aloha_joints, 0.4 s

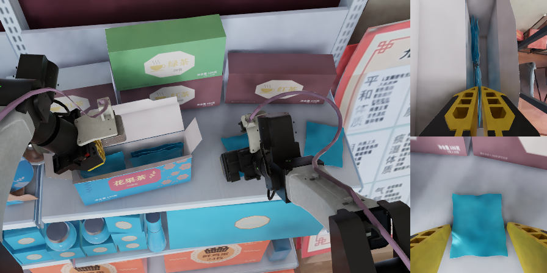R joints 5 105 59 -7 -3 -4, 442 -200 11, 60 10 -80, 17 -99 0, 94. L joints -9 121 116 -77 28 72, 417 108 125, 4 -48 -87, -99 -12 2, 4. Camera 15 -4 856, 50 -11 -86, -14 -99 4
[-0.149, 2.111, 2.017, -1.347, 0.493, 1.261, 0.04, 0.093, 1.824, 1.028, -0.124, -0.046, -0.064, 1.00]

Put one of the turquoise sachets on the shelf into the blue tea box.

[-0.149, 2.111, 2.025, -1.355, 0.492, 1.259, 0.20, 0.093, 1.824, 1.028, -0.125, -0.046, -0.064, 0.94]
